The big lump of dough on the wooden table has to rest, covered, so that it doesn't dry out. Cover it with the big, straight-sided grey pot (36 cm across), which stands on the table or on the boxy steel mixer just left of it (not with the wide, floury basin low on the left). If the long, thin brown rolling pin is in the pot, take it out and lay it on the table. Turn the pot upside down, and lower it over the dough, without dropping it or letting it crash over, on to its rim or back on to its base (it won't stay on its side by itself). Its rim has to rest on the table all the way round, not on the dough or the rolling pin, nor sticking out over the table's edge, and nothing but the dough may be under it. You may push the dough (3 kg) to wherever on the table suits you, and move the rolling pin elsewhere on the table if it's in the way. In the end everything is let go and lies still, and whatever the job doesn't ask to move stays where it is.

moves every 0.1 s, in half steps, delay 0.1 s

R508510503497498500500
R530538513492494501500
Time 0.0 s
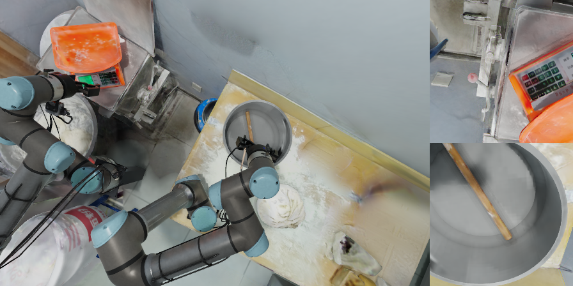C583 R559709270517587545406501535088 L404712325515589544407498536087

R559582528482486501500
R589636542472476504500
R608694557461466505500
R613746566452456506500
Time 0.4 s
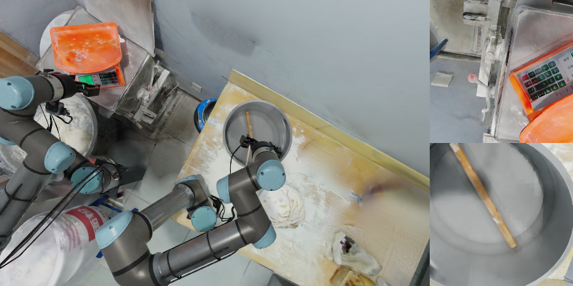C583 R565718273515590540405502530088 L404712325515589544407498536087

R586704553461464505500
R574732551458458506500
R556752548455456506500
R541704536464464505500
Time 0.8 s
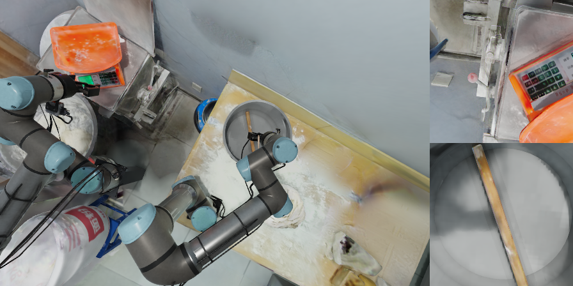C583 R577744280507596525401504513088 L404712325515589544407498536087

R529720532462462504500
R515718524464462505500
R505708516466462505500
R499672512472468504500
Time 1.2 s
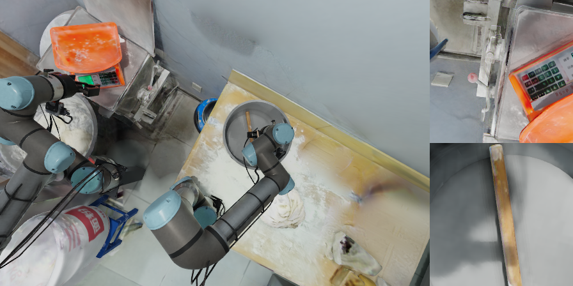C583 R582770285502599510400502497088 L404712325515589544407498536087

R496620505480478503500
R496572502489486502500
R497538500494492501500
R497518500
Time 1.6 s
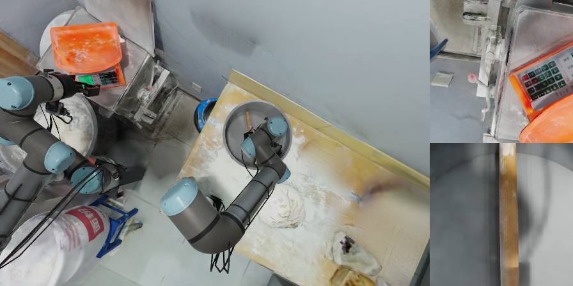C583 R582787286500600501401500486088 L404712325515589544407498536087

R499510502
R500504500
hold
hold
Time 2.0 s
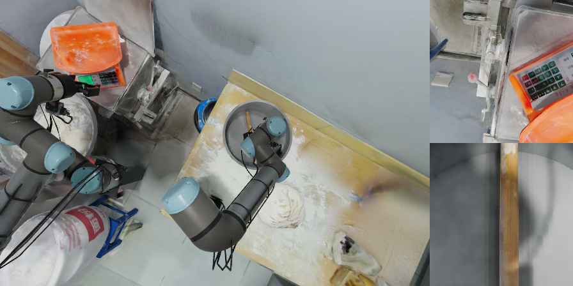C583 R581789286500600500401500485088 L404712325515589544407498536087

hold
hold
R500512500500502500472
R500524500500502500472
R500536500500502500472
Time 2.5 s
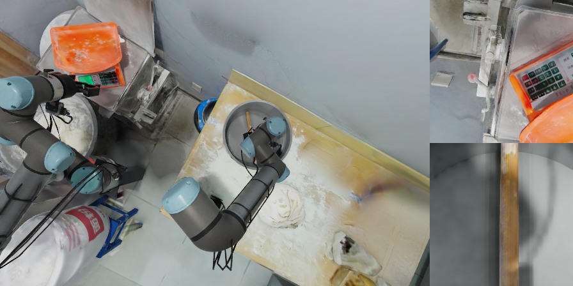C583 R581789286500600500401500484088 L404712325515589544407498536087

R500532500
R502534501500500500486
R502534501
R503536500
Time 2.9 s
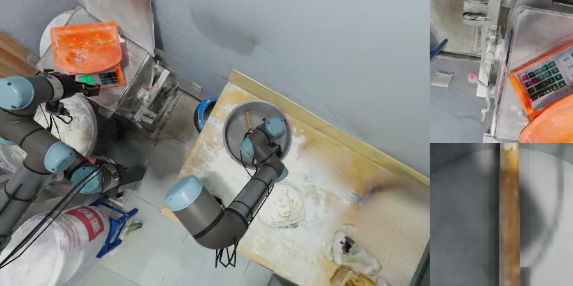C583 R581793286500600500401500485060 L404712325515589544407498536087

R503536500
R503534500
R503532500
R500530500
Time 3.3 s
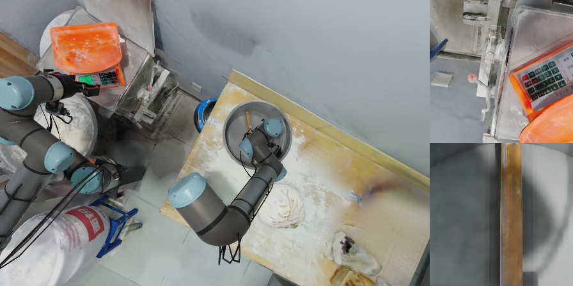C583 R582797286500600500401500485060 L404712325515589544407498536087

R500528500
R500524500
R500522500
R500518500
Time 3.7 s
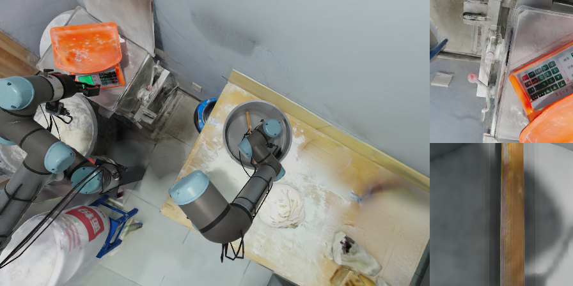C583 R582801286500600500401500485060 L404712325515589544407498536087

R500516500
R502514501
R502514501
R502512501
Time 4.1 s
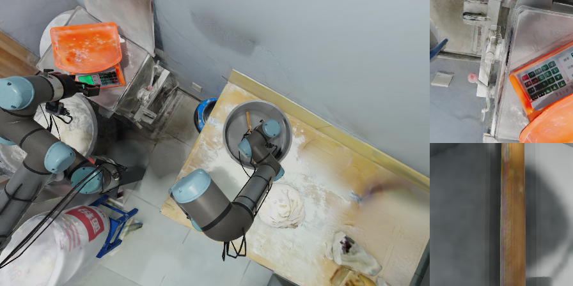C583 R582803286500600500401500485060 L404712325515589544407498536087

R500512500
R500510500
R500510500
R500510500
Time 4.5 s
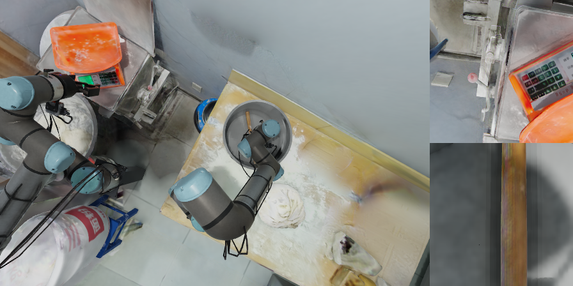C583 R582804286500600500401500485060 L404712325515589544407498536087

R500508500
R500508500
R500508500
R500508500
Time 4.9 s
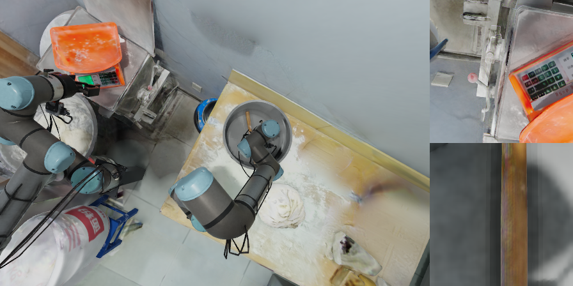C583 R582805286500600500401500485060 L404712325515589544407498536087

R500508500
R500508500
R500508500
R500508500
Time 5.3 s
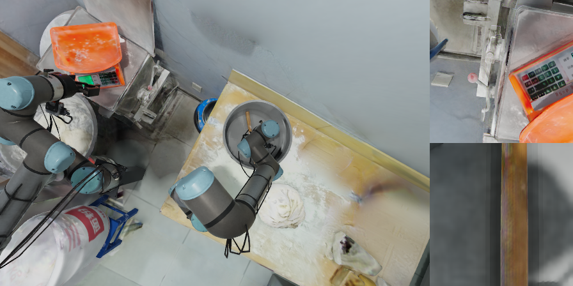C583 R582806286500600500401500485060 L404712325515589544407498536087

R500506500
R500504500
hold
hold
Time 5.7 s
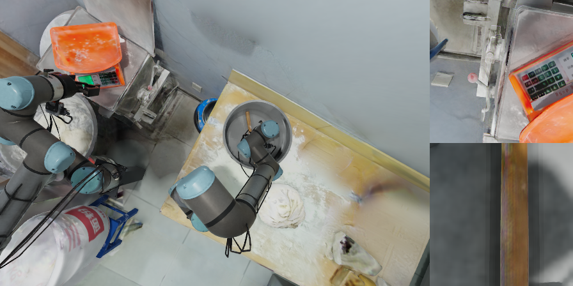C583 R582807286500600500401500485060 L404712325515589544407498536087

R500502500500500500460
R500500500500500500460
R500500500500500500460
hold
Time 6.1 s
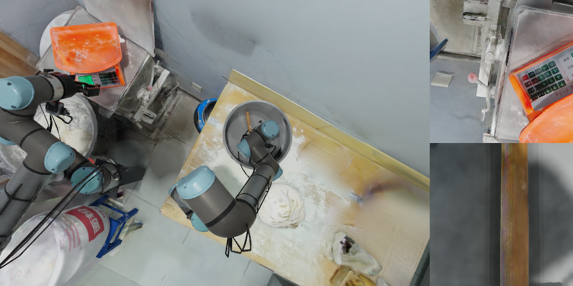C583 R582807286500600500401500485054 L404712325515589544407498536087

R500500500500500500460
R500500500500500500468
R500500500500500500480
R500500500500500500479
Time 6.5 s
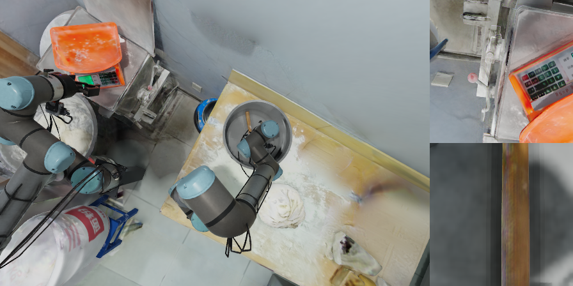C583 R582807286500600500401500485021 L404712325515589544407498536087

R500500500500500500480
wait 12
R500488500
R500476500
R500468500
R503458502
R503454502
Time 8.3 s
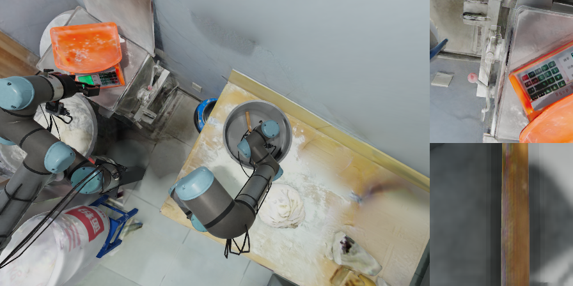C583 R581805286500600500401500485021 L404712325515589544407498536087

R503450502
R502448501
R502448501
R502446501
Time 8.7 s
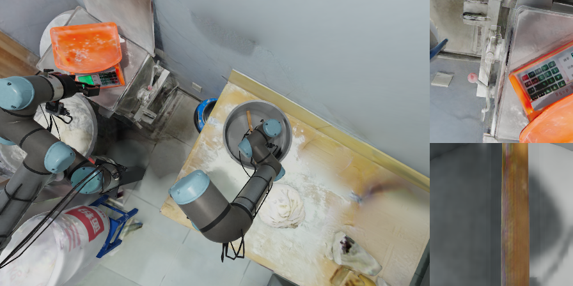C583 R581800286500600500401500485021 L404712325515589544407498536087

R502446501
R502448501
R502448501
R502448501
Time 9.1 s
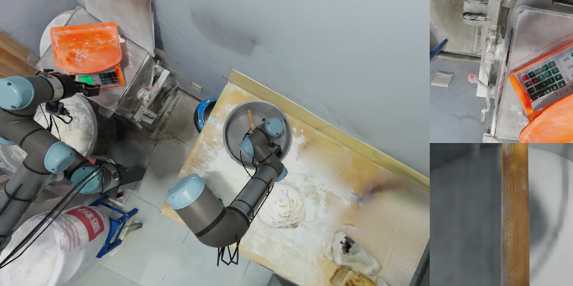C583 R581794286500600500401500485021 L404712325515589544407498536087

R503448502
R503446502
R503446502
R502446501
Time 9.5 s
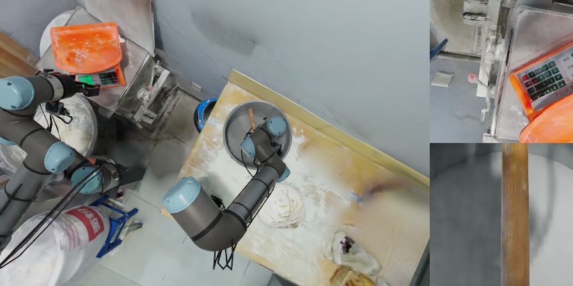C583 R582788286500600500401500485021 L404712325515589544407498536087

R502446501
R502448501
R503448500
R503448500
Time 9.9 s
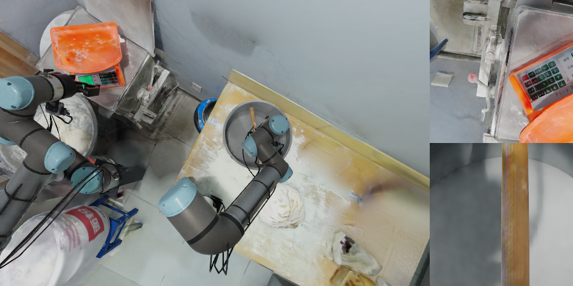C583 R582782286500600500401500485021 L404712325515589544407498536087

R504448498
R506446499
R506446499
R506446499
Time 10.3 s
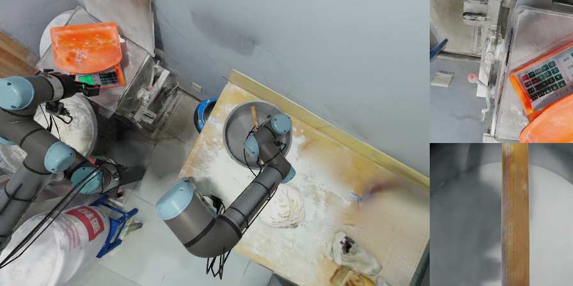C583 R582777285500600500401500485021 L404712325515589544407498536087

R506446499
R504448498
R509450494
R513452492
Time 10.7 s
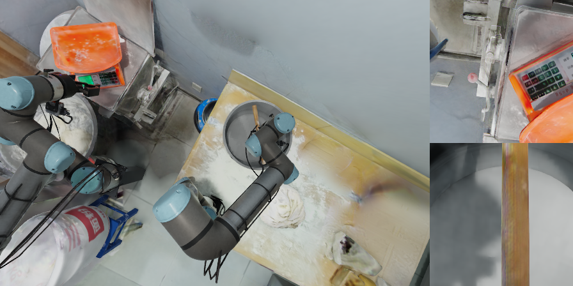C583 R582771285500600500401500485021 L404712325515589544407498536087

R518452489
R520452487
R522452487
R522454487
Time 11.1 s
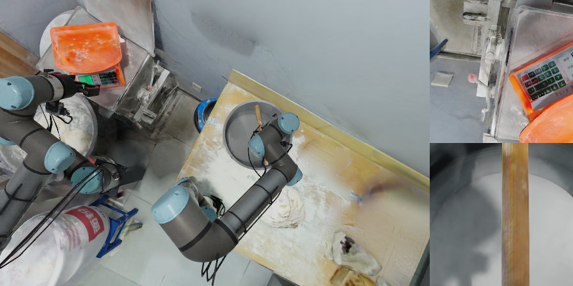C583 R584766284500600500401500485021 L404712325515589544407498536087

R522454487
R520458487
R522464484
R524470485
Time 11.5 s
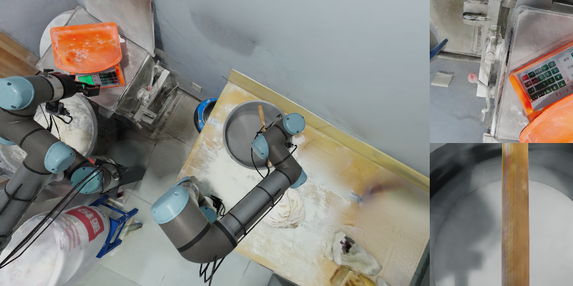C583 R586761282500600500401500485021 L404712325515589544407498536087

R525476484
R525480484
R524482485
R521484486
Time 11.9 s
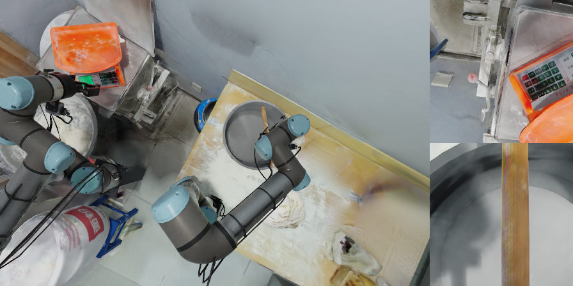C583 R589758280500600500401500485021 L404712325515589544407498536087

R520486487
R518486489
R517488491
R516488489
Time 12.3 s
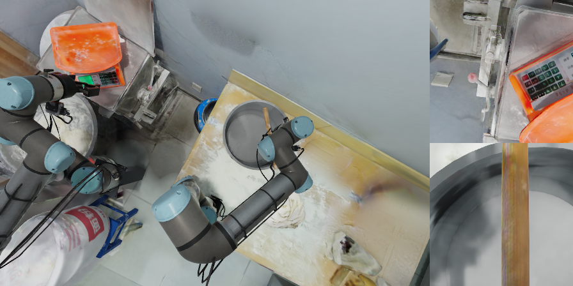C583 R591757279500600500401500485021 L404712325515589544407498536087

R514488491
R513490492
R512490494
R509490494
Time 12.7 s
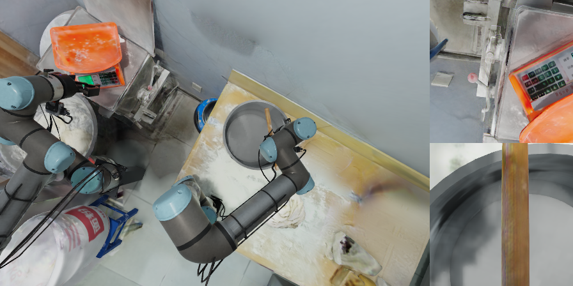C583 R593756278500600500401500485021 L404712325515589544407498536087

R509492494
R509492494
R508492496
R508492496
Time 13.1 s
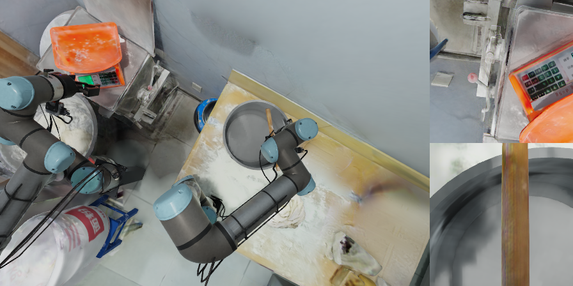C583 R594755277500600500401500485021 L404712325515589544407498536087

R508492496
R508494496
R508494496
R508494496
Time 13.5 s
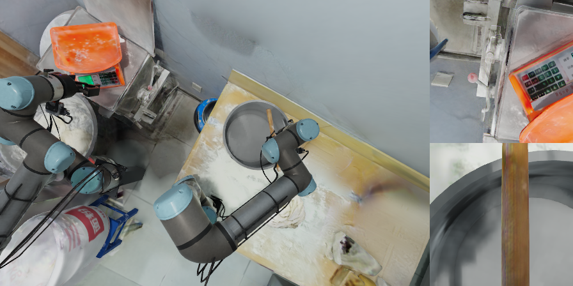C583 R595755276500600500401500485021 L404712325515589544407498536087

R508494496
R508494496
R507494498
R505494496
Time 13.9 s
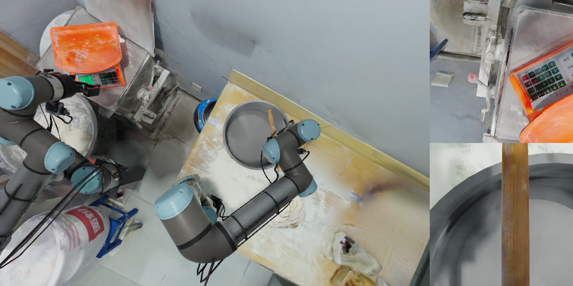C583 R596754276500600500401500485021 L404712325515589544407498536087

R504494498
R503496500
R503496500
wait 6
R516504499
R561512496500502500490
R630530488500504500490
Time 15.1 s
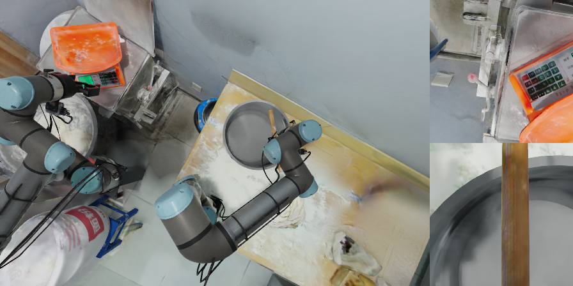C583 R597754276500600500401500485021 L404712325515589544407498536087

R709554473499506502490
R782582446499508502490
R740574449499506502490
R777600417500506500490
